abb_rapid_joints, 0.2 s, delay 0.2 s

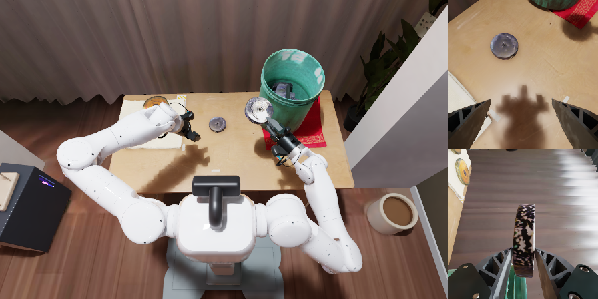R joints -117 -45 109 -126 -36 -24 5, 422 -192 335, 78 62 11, -8 -8 99, 24. L joints -21 -36 31 -107 -99 47 1, 457 126 192, 29 -34 -89, -74 -67 1, 73. Camera -191 -34 1238, 47 1 -88, 0 -100 -2
T_ROB_R: MoveAbsJ [-117.4,-45.5,109.1,-126.2,-36.3,-24.5,5.2], vmax, fine, tool0;
T_ROB_R: g_MoveTo 24.5;
T_ROB_L: MoveAbsJ [-20.6,-35.5,30.6,-107.1,-99.4,46.9,0.9], vmax, fine, tool0;
T_ROB_L: g_MoveTo 73.3;

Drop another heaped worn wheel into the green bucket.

T_ROB_R: MoveAbsJ [-108.5,-36.6,111.8,-124.4,-24.9,-19.3,15.2], vmax, fine, tool0;
T_ROB_R: g_MoveTo 0.0;
T_ROB_L: MoveAbsJ [-24.7,-35.1,35.8,-104.8,-93.5,44.2,-7.4], vmax, fine, tool0;
T_ROB_L: g_MoveTo 74.0;
